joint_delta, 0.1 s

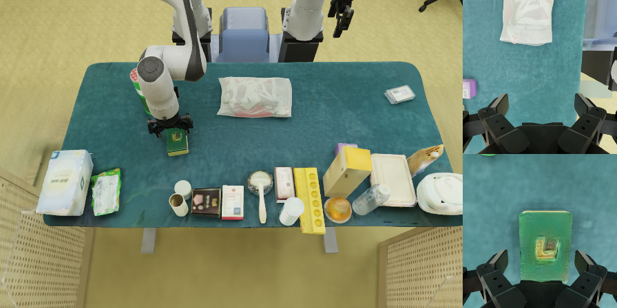R joints -5 26 2 -122 -2 148 124, 574 -275 58, 0 0 -100, -16 99 0, 85. L joints 0 -41 1 -153 -1 113 44, 336 247 319, 1 -2 -100, -100 -2 -1, 85. Camera 1109 -68 957, -45 0 -89, 0 100 0

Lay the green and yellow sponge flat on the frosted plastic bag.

R504507498500501506502500
